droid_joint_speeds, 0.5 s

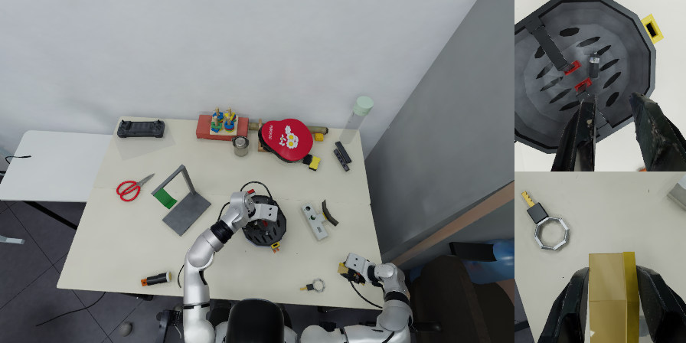R joints -77 -94 117 23 63 -28 60, 240 -293 76, 19 55 -81, 95 -32 0, 36. L joints -104 30 -77 38 -28 39 -83, 349 17 160, -8 -36 -93, -100 5 6, 26. Camera 46 19 1061, 49 2 -87, 7 -100 2

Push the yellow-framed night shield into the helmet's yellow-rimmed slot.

[-0.15, 0.25, -0.16, 0.13, 0.66, 0.61, 0.16, 0.75, 0.35, 0.42, 0.36, -0.65, -0.63, 0.19, 0.91, 0.70]
